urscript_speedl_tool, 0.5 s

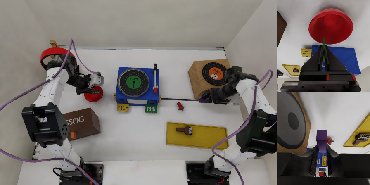R 369 799 312, -17 99 1, -4 1 -100, 18. L -236 780 350, 53 85 4, -10 1 100, 4. Camera 887, 2 91 41, 100 -2 0

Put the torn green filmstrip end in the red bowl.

speedl(in_tool([0.070, 0.096, -0.024, -0.01, 0.00, 0.01]), a=5) # right
rq_move(255) # right
speedl(in_tool([0.003, 0.002, -0.001, 0.00, 0.01, 0.00]), a=5) # left
rq_move(255) # left
